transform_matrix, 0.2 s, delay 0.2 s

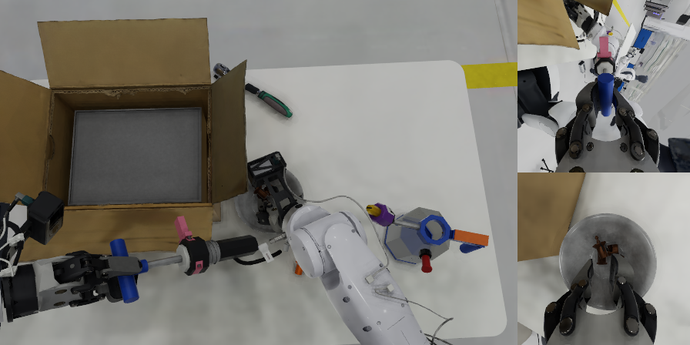R 478 -14 41, 47 34 -82, 37 -92 -17, 26. L 340 175 361, 16 -88 -45, 34 -38 86, 19. Camera 302 16 970, 24 -2 -97, -6 -100 0
right matrix: 0.805 0.366 0.467 0.478 0.220 -0.915 0.338 -0.014 0.551 -0.169 -0.817 0.041; gripper: 0.026
left matrix: 0.925 0.343 0.164 0.340 0.296 -0.378 -0.877 0.175 -0.239 0.860 -0.451 0.361; gripper: 0.019

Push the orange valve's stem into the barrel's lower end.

right matrix: 0.805 0.367 0.466 0.476 0.221 -0.915 0.338 -0.013 0.551 -0.170 -0.817 0.043
left matrix: 0.924 0.344 0.166 0.340 0.298 -0.377 -0.877 0.175 -0.239 0.860 -0.451 0.361; gripper: 0.000
